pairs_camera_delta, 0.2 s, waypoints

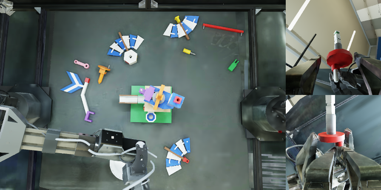R 46 272 275, -98 16 -15, 4 -53 -84, 8. L 29 296 272, 18 75 -63, 50 48 72, 55. Camera 694, -2 -9 -100

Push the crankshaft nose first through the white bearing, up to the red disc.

R: position x=+0 y=+0 z=+0 rotation rx=+0.0 ry=+0.1 rz=+0.1 grip=-8 | L: position x=+1 y=+1 z=+2 rotation rx=+0.0 ry=-0.3 rz=+0.0 grip=+1
